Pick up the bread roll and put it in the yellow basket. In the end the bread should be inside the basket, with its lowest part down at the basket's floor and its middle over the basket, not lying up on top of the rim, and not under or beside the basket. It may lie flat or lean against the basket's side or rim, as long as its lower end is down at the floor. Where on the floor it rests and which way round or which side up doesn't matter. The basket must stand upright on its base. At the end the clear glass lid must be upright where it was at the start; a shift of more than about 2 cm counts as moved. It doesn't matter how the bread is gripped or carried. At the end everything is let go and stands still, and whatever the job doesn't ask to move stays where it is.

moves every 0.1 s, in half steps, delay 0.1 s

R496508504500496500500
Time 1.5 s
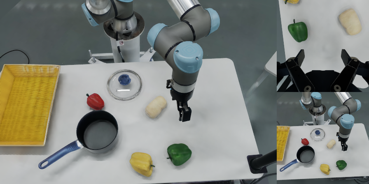C562 R534700334503600491520490403088

R487528515502484502500
R471556531504470504500
R458576546504456506500
R449590558506448506500
R443594567506442506500
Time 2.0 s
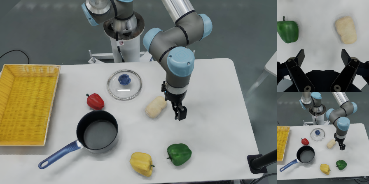C562 R529712340502600494540494409088

R441592571508444504500
R445580571506448502500
R457562558506460502500
R472538537504474502500
R487516515502488500500
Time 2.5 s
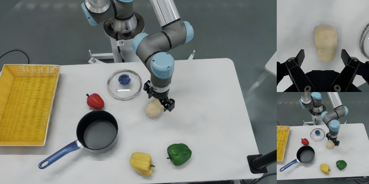C562 R517731355500600500572500431088

R496502504
hold
hold
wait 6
R500512498
R500524498
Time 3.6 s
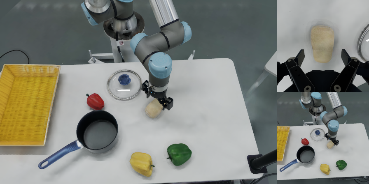C562 R516732356500600500575500434088

R500534500500502500500
R500534500
R500534500
R500534500
R500534502
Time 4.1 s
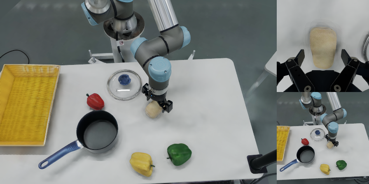C562 R516738356501600500574500433088

R500528502
R500524502
R498514500500500502460
R498508500500500502460
R498504500500500502460
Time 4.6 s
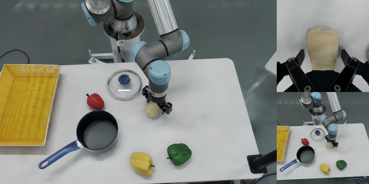C562 R516743356500600500574500433079

R500504500500500500460
R500504500502500500460
R500502500500500500460
R500500500500500500460
R498500500500500500460
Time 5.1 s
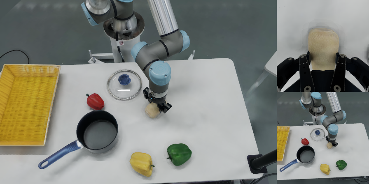C562 R516743356500600500574500433054

hold
hold
hold
hold
R500488500
R500476500
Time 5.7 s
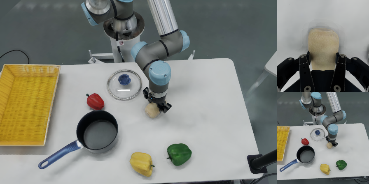C562 R516743356500600500574500433054

R502466500
R502464498
R502464498
R502464498
R502464498
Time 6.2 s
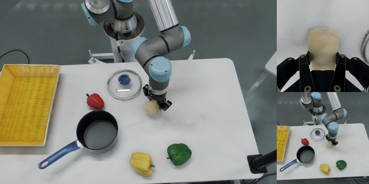C562 R516737356500600501574501433054

R502464498
R500464498
R500464498
R500464498
R502464498
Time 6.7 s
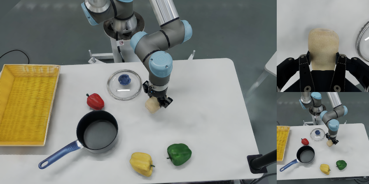C562 R516729356500600501574501433054

R502464498
R502464498
R502464498
R502464498
R502464498
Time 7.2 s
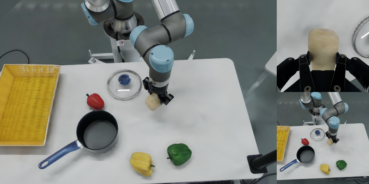C562 R516722356500600501574501433054

R500464498
R500476498
R500488498
R502496498
R502496498
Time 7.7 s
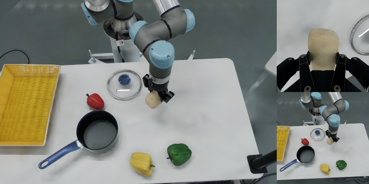C562 R516717356500600501574501433054

hold
hold
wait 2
R488500495
R455498478
R402498457
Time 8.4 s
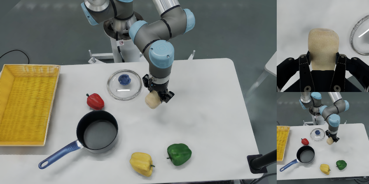C562 R515716355500600500574500433054

R347500439
R299502433
R257500439
R226500455
R203502478
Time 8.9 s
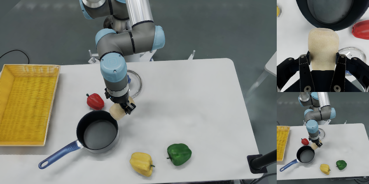C562 R474715342500600500574500433054

R194504506
R197504534
R216504557
R247506572
R289506578
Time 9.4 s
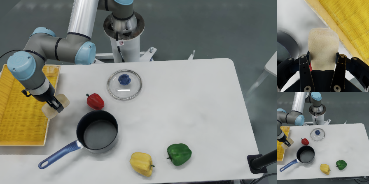C562 R406715347500600500574500433054

R343506569
R402506547
R459506522
R490504506
R500504502
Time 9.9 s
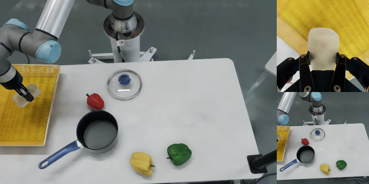C562 R379716358500600500574500433054

R500504502
R500504502
R500504502
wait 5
R474542497
R426622497
R408656502
R440600505
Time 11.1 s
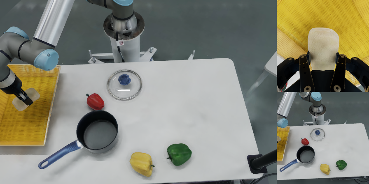C562 R374724358500600500574500433053

R482528501
R500496498
R500496498
R500496498
R500496498
R500496498
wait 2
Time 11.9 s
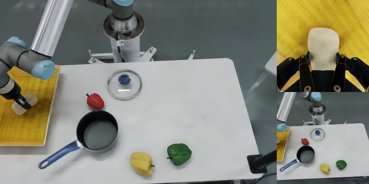C562 R367737359500600500574500433053

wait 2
R500512500
R500524500
R500524500500500500535
R502516502500500500535
R502506502500500500535
R502506502502500500527
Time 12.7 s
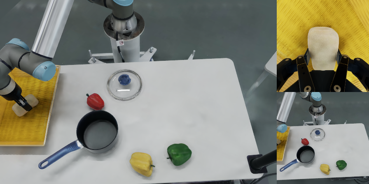C562 R367739358500600500574500433068

R500504502502500500514
hold
R500504502
hold
hold
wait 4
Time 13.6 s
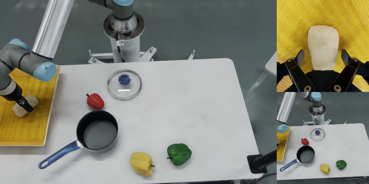C562 R367740359500600500574500433088

R500488500
R500476500
R500464498
R498460496
R498460496
R498460496
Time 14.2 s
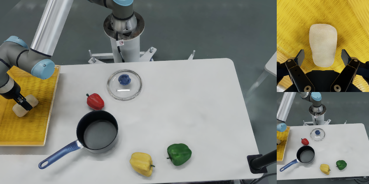C562 R367735359500600501574501433088

R498460498
R498460498
R498460498
R498460496
R498472498
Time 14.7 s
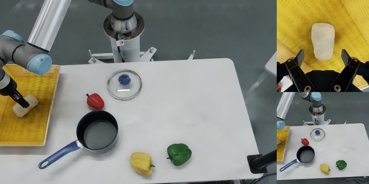C562 R367728359500600501574501433088

R498484498
R500492498
R500494498
R500494498
R500496498
hold
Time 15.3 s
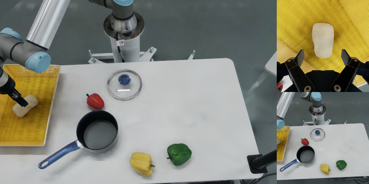C562 R367725359500600501574501433088

hold
hold
hold
hold
hold
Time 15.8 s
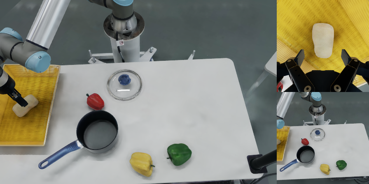C562 R367725359500600501574500433088

hold
hold
hold
hold
hold
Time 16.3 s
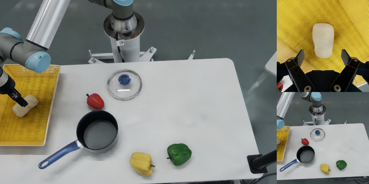C562 R367725358500600501574500433088

done
